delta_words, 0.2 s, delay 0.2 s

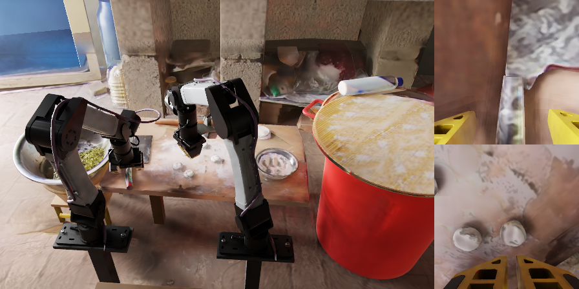R -92 760 910, 2 100 3, 63 1 -78, 6. L -308 820 910, -7 94 33, 98 1 18, 54. Camera 839, 0 62 79, 100 1 0

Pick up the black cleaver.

R right 1 up 9 near 7 tipnear 2 ccw 2 tipleft 1 open 1 L open 1
